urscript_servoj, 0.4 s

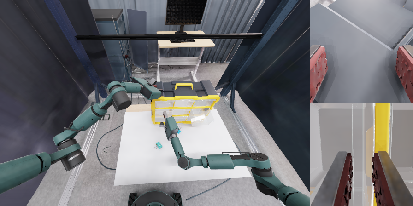R joints 149 -84 -16 74 -55 -74 -152, 624 -65 194, 97 25 0, 0 0 100, 11. L joints -142 -101 144 -90 -10 63 -16, 718 -20 326, 56 -61 -55, -73 -68 0, 42. Base. Camera 261 -2 754, 63 0 -78, 0 -100 0
servoj([2.5991, -1.4580, -0.2767, 1.3000, -0.9540, -1.2976, -2.6524]) # right
rq_move(222) # right
servoj([-2.4745, -1.7579, 2.5125, -1.5740, -0.1663, 1.0961, -0.2815]) # left
rq_move(131) # left
set_base([0.000, 0.000, 0.0000])

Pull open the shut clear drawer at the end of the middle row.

servoj([2.5639, -1.4428, -0.2868, 1.3612, -0.9793, -1.3451, -2.6864]) # right
rq_move(248) # right
servoj([-2.4835, -1.7578, 2.5137, -1.5672, -0.1770, 1.1095, -0.2778]) # left
rq_move(134) # left
set_base([0.000, 0.000, 0.0002])
